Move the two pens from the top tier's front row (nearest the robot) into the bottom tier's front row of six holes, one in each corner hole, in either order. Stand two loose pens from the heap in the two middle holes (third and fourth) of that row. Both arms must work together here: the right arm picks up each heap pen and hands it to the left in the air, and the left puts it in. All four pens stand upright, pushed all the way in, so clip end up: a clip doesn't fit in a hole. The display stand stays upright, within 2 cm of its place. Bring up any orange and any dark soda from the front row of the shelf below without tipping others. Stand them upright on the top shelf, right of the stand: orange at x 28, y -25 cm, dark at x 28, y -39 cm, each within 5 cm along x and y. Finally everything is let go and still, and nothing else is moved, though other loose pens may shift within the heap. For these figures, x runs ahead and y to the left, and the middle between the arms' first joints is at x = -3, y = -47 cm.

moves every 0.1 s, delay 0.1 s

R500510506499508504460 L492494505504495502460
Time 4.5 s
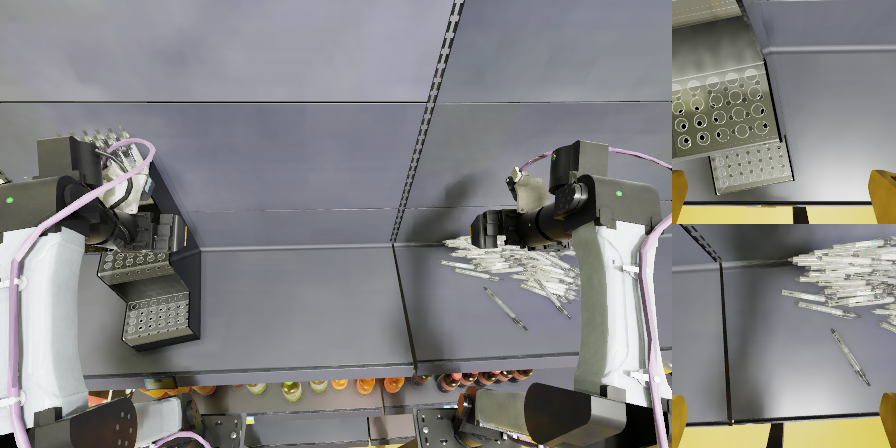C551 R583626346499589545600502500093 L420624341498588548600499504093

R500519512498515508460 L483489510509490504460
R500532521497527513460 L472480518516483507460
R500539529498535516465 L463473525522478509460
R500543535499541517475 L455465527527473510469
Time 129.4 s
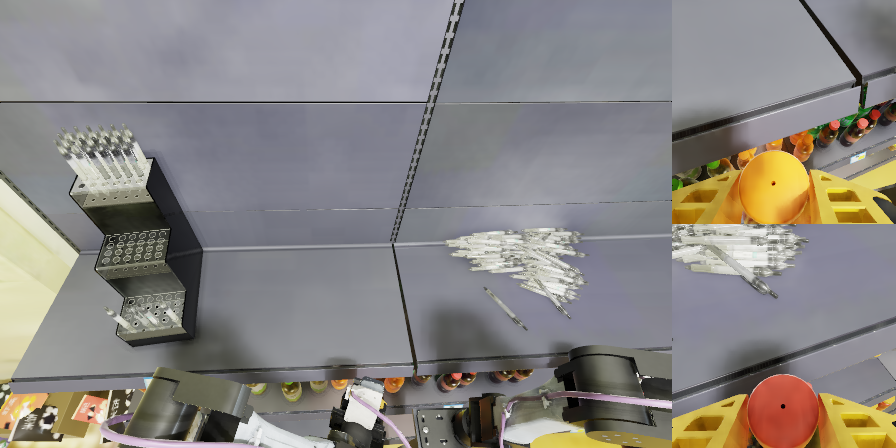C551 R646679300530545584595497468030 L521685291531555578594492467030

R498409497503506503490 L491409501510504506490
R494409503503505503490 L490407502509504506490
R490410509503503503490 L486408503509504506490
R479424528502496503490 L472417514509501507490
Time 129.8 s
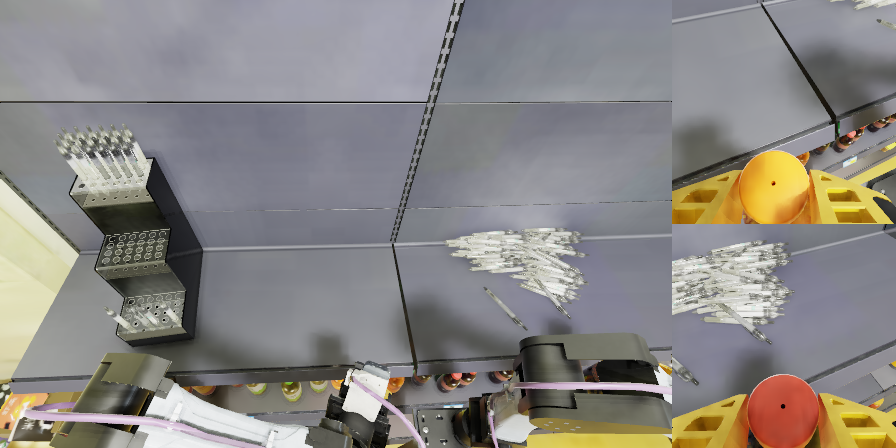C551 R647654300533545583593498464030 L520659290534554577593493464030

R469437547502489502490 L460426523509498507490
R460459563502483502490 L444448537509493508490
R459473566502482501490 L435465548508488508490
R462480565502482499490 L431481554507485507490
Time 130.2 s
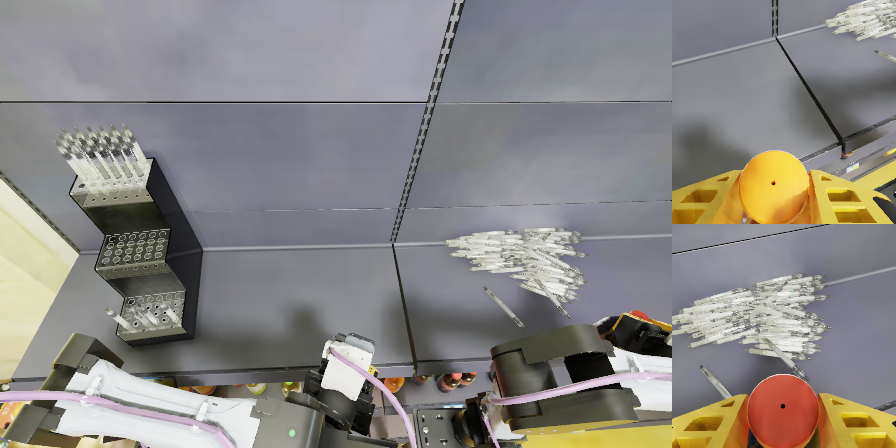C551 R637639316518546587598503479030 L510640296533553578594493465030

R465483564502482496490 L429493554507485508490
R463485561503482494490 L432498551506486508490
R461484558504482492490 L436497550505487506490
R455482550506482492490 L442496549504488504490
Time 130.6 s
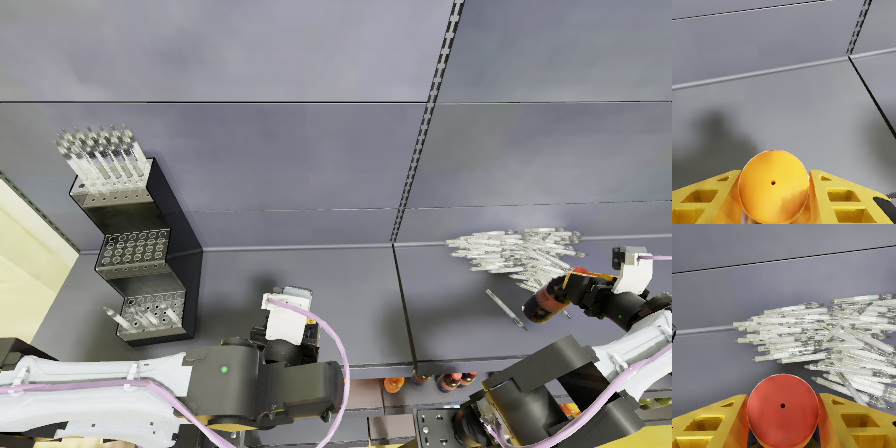C551 R620640337491548587599509505030 L485638314514553584599499484030

R450480545507483491490 L447495549504489502490
R443479535508483491490 L453495551504492502490
R438479528509484491490 L459495554505494501490
R435479519510485492490 L466494559506497500490
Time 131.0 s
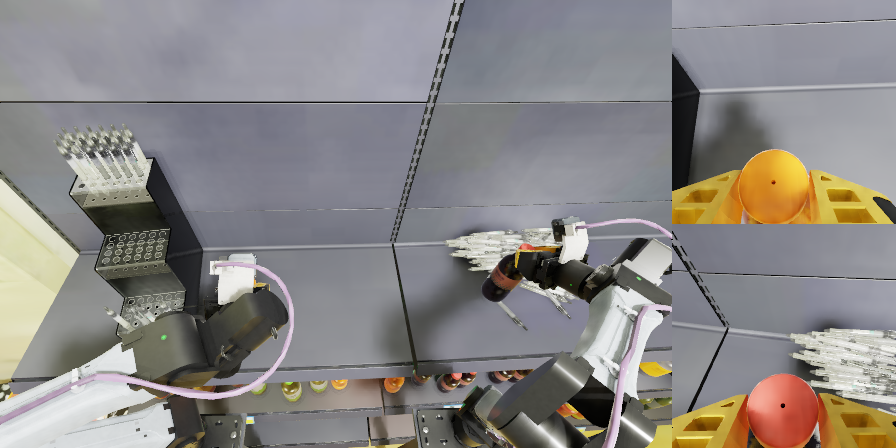C551 R598641350469549581595511530030 L461641329495553584600502505030

R434479513510486493490 L472493564507501499490
R434478510511488493490 L485500559508504498490
R434478510512489494490 L495509553509507498490
R435478511512490495490 L509517538510509498490
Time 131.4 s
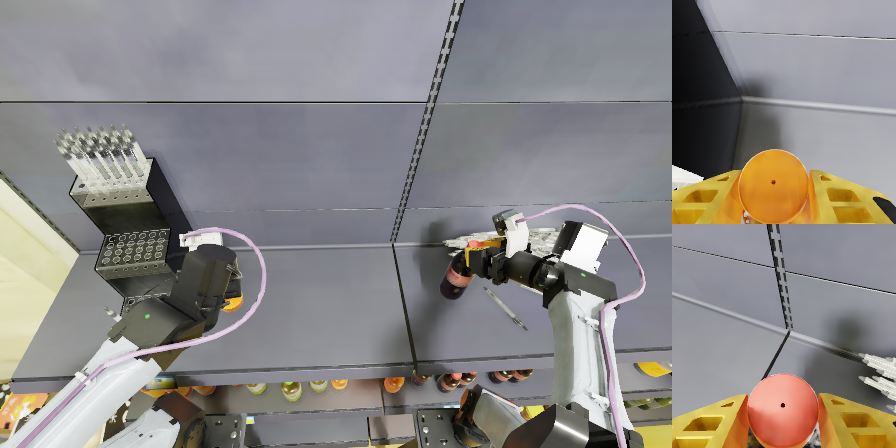C551 R572642351452551571586511550030 L443647344483555581598504518030

R436476513513490496490 L516518527510509497490
R437475515514492497490 L516510521512507496490
R437473517515493498490 L514503520513504495490
R435473519516495500490 L512496520513503495490
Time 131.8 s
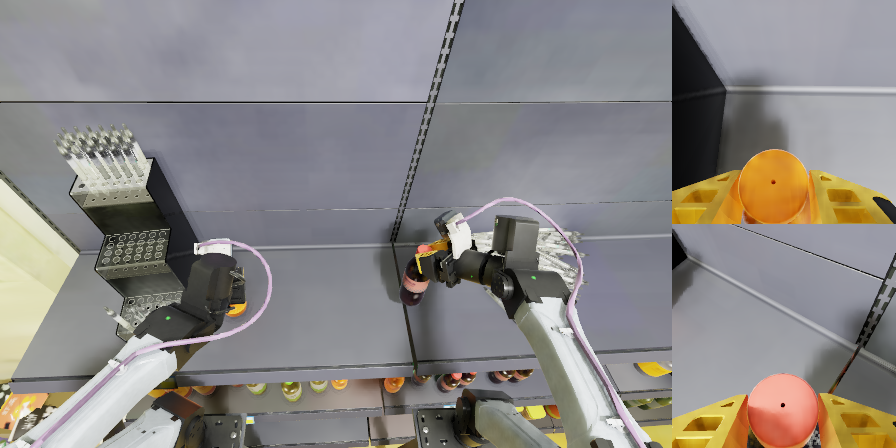C551 R545645349439554558573510567030 L444661347487557581599506511030

R434472522516497502490 L510498517510502496490
R433472525517499503490 L508497513507502497490
R432469526517500505490 L507497511505502497490
R430463528519502507490 L506497509503502498490
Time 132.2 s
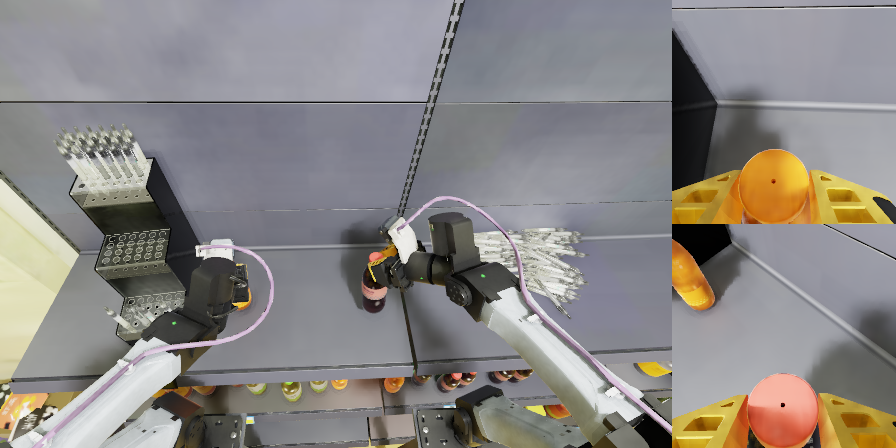C551 R521650346433558546562509578030 L445661350489551586599503511030

R427456530520502510490 L506497508503502498490
R423447533522503513490 L506497508502502499490
R420442534522503515490 L507497508502502499490
R430453533521504516490 L506497506
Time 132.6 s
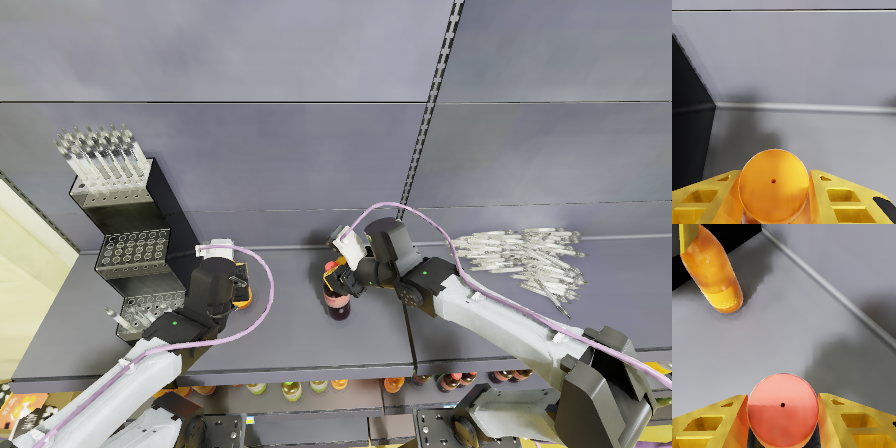C551 R498656345432561540555507583030 L445661350490550586599502511030

R441465530520504516490 L504497504
R464477529518506516490 L503497503
R479483529517507516490 L503497503
R488482527517507516490 L502497502
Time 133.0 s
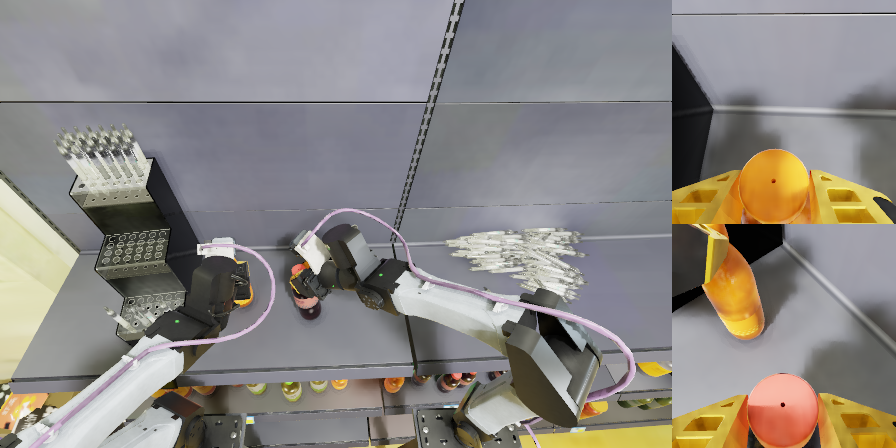C551 R482661346429558539551505586030 L446661351490549587599502510030

R492492522514506513490 L502497501
R494497520512506510490 L501497501
R497501518509506507490 L501497501
R500501516507506504490 L501497501
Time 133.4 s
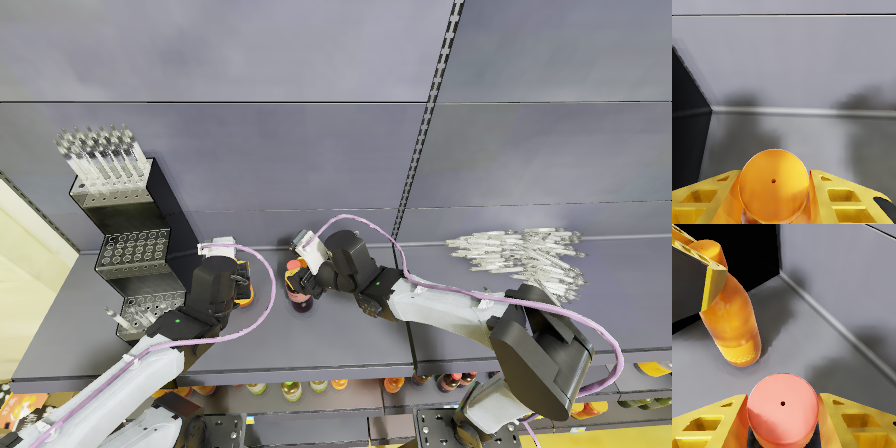C551 R479660348424547544552503586031 L446661352490549587599502510030

R502501514505506502490 L501497501
R503501512504506501490 L501497501
R504502512504506501490 L501497501
R504502512504506501490 L501498501
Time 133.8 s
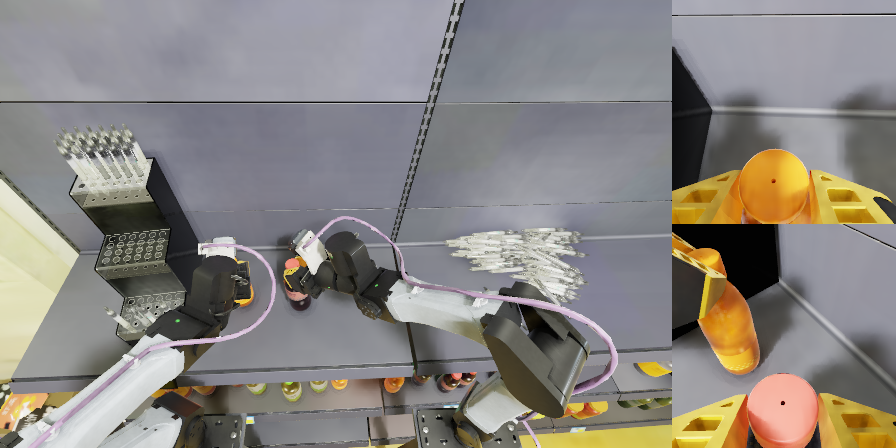C551 R479660349423545545552503586030 L446661352490549587599502510030

R503502512504506501490 L501498500
R504501511503506500490 L501498500
R504501510503505500490 L500498500
R504502508503505499490 L500498500
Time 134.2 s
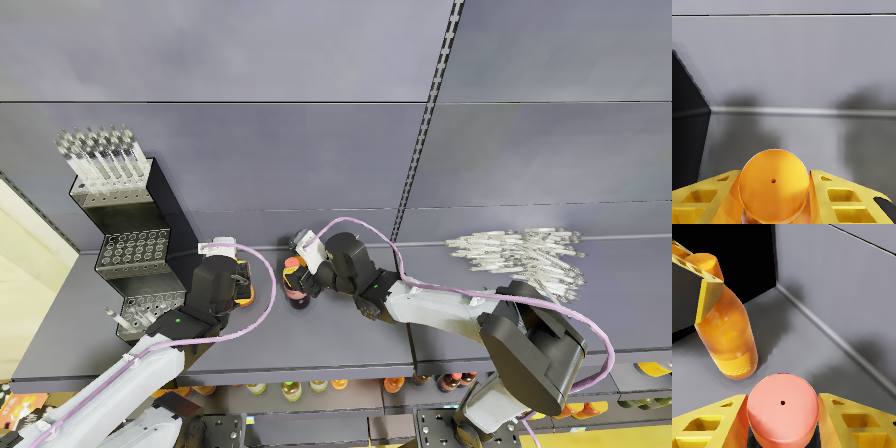C551 R478660350423543547553503585030 L446661352491549587600502510030

R504502507502504499490 L500498500
R504501505502503499490 L500498500
R503501504 L500498500
R503502503 L499498500
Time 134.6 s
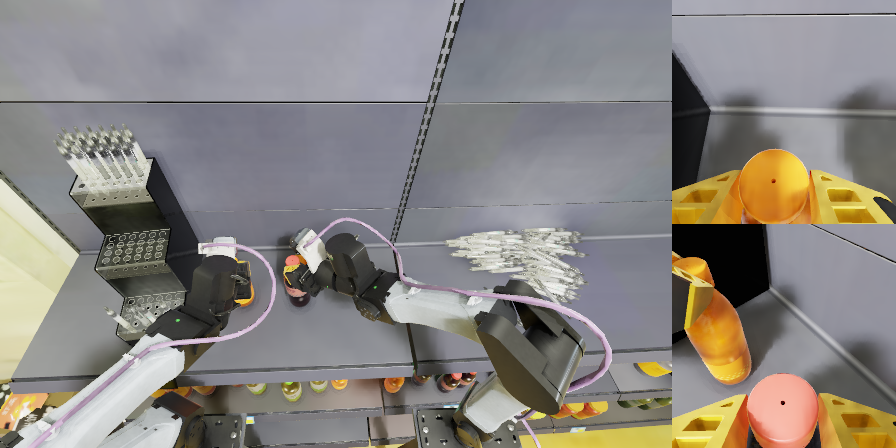C551 R479660351424542549555502583030 L446661352491549587600502509030

R503502502 L499498500
R502502502 L499498500
R502501501
R502502501
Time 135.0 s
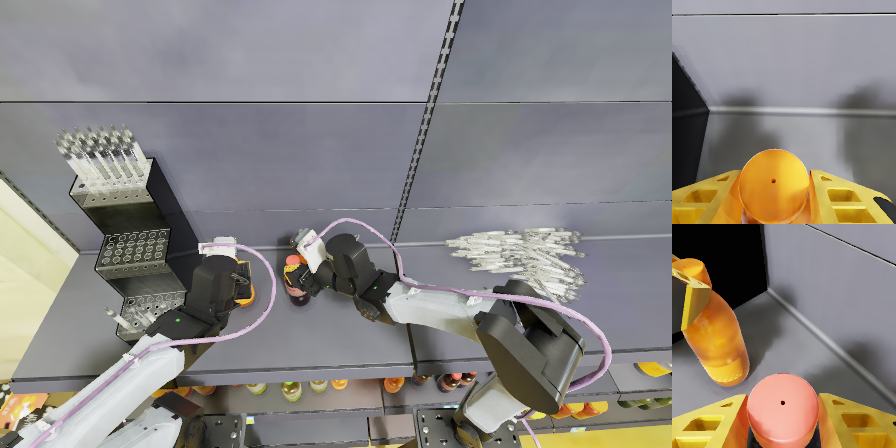C551 R479660352424541550556501583030 L447661352491549586600501509030

R502502501
R502501501
R502501501
R502502501
R502501501
R502501500
R501501500
L500501500
L500504501
L500506501
L500508500
L500511501
L500513501
L500513501
L500514500
L500513500
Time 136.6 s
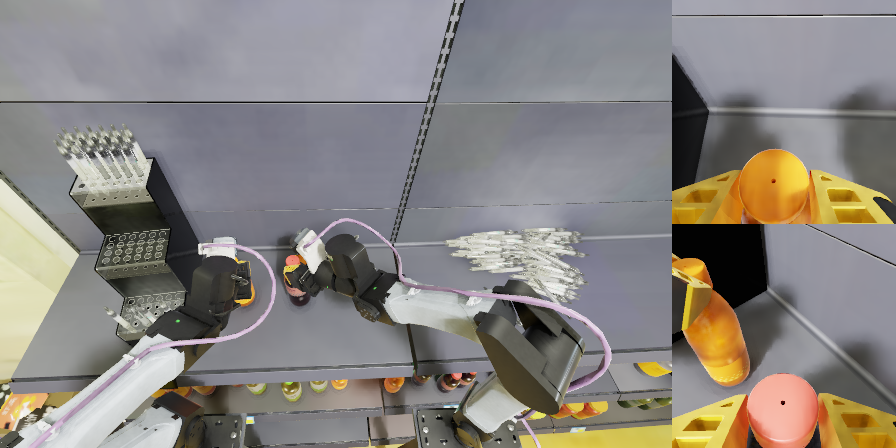C551 R479660352424541550556501583030 L447661352492549587600501509030

L500513500
L500513500
L500513500
L500500500500500500490
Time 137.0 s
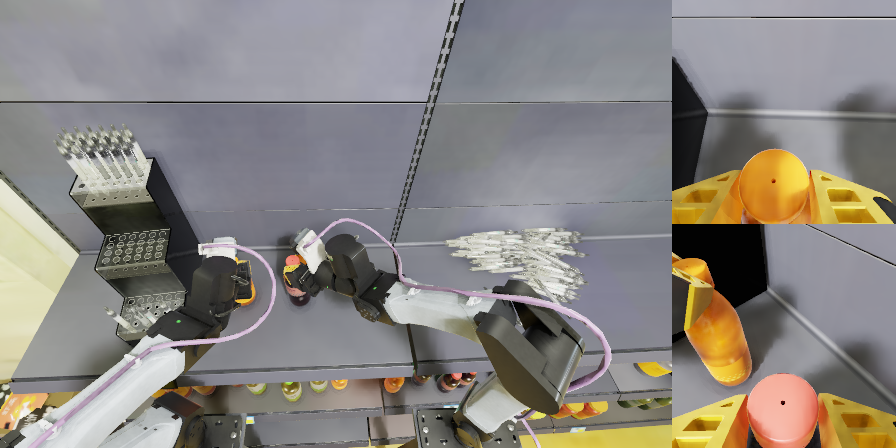C551 R479660352424541550556501583030 L447661352492547588600500509030

L500500500500500500490
hold
hold
R501501500499500499520 L500500499499500500521
R501501500499500499520 L500501499499500500521
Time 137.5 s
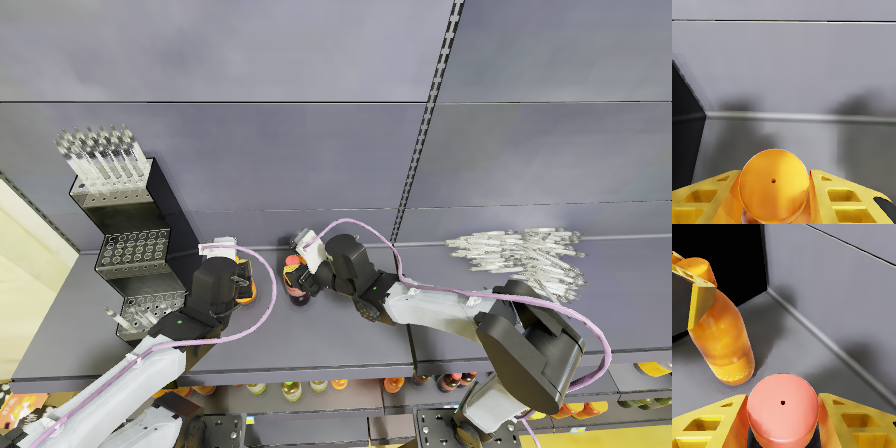C551 R479660352424541550556501583031 L447661353492547588600500509031

R501501499499500499518 L500501499499500500519
R496493498500498503500
R493486499501497506500
R493485499501497507500
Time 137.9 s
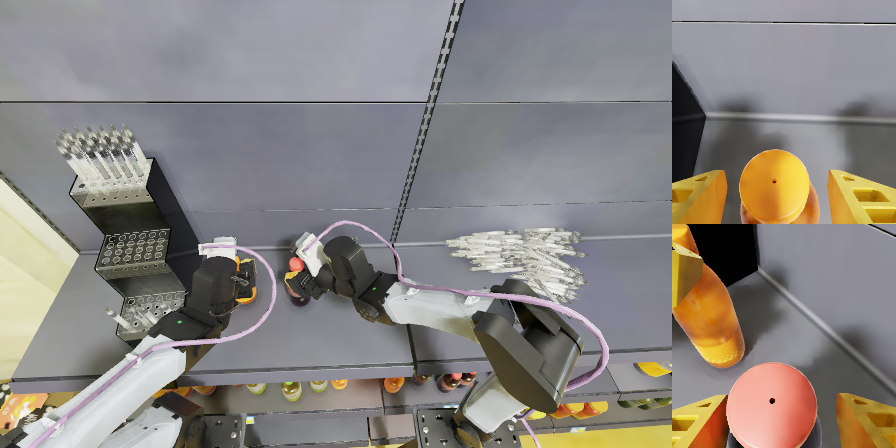C551 R481665352429547551558498582049 L447661353492546588600500509050

R493485499501498506500
R493485500501498506500
R500484496501498506500 L500500491
R507483491502498506500 L501498483
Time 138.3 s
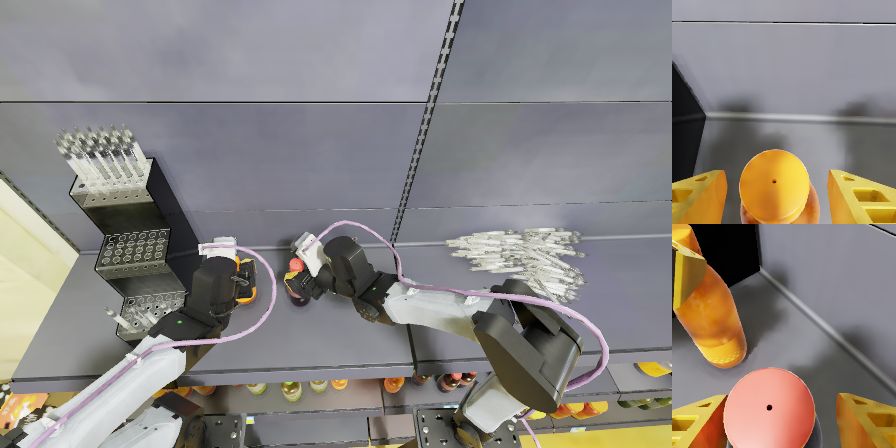C551 R480665351428547551557499582049 L447661353492546588600500509050

R518479486502499505500 L500492473
R526474482502500504500 L499490466
R529464481502500503500 L496486462497496503500
R531463478 L494481461496495504500
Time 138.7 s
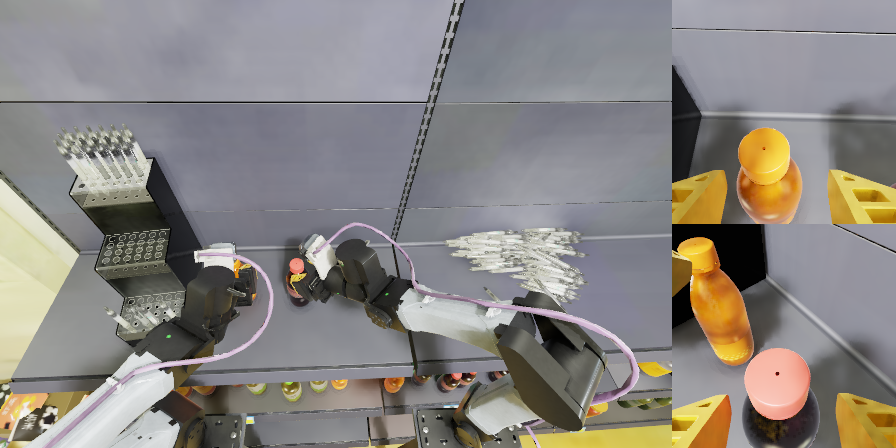C551 R485659348425542551556500583049 L450656345497544590600496505050

R529474479 L491479466496494504500
R526487480496500496500 L488482472496494504500
R518504486494500495500 L485496481496493506500
R512513490494500494500 L486504489496494506500
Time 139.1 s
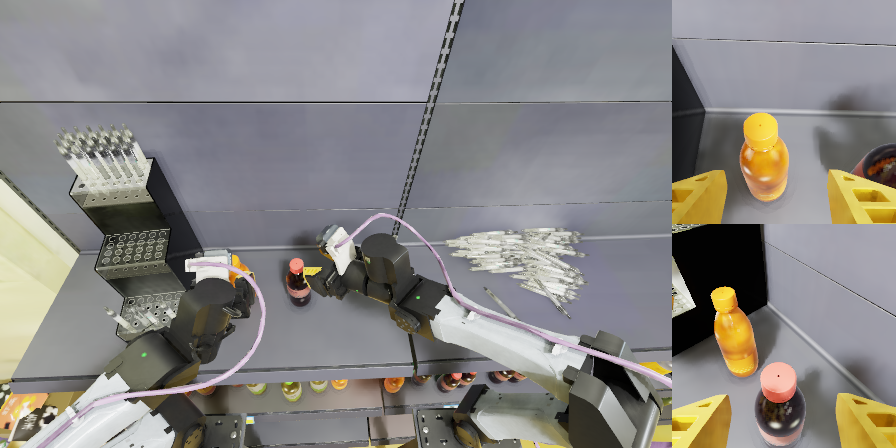C551 R492645343423536553556499583049 L452647336498543590600495505050

R508514493495500495500 L487506494497495506500
R507511494496499496500 L490504496498496504500
R506509495497500497500 L491502497499496503500
R506507496498500497500 L492501498499496503500
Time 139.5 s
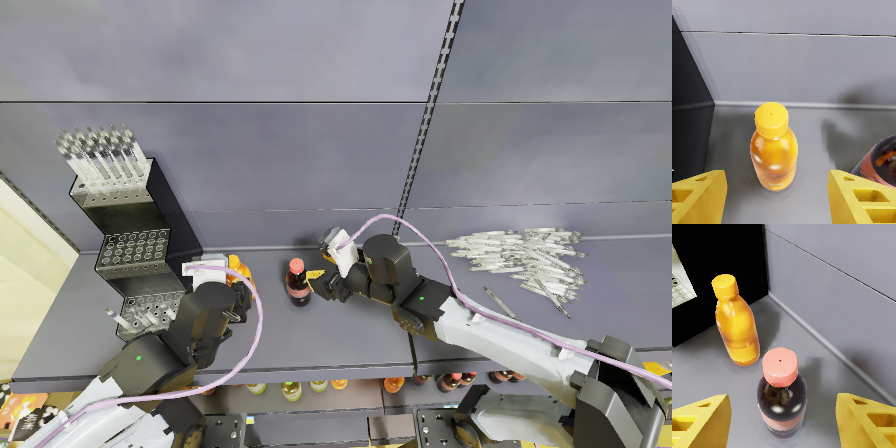C551 R493647342424540551556500583049 L450648335495545589600497507050

R505505496 L494500499499497503500
R503501498 L496499499
L499498500
hold
